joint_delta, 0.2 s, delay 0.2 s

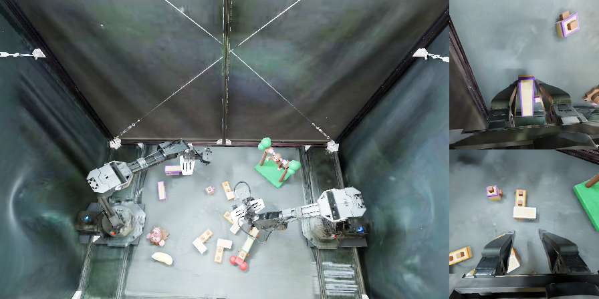R joints 5 7 30 -51 50 105, 88 -77 81, 58 27 -77, 42 -91 0, 45. L joints 40 12 10 0 68 34, 253 173 92, -1 1 -100, -100 -7 0, 30. Camera -223 8 1241, 45 -1 -89, 1 -100 2

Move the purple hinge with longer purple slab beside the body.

R500500500500500500501 L347569397495527109470
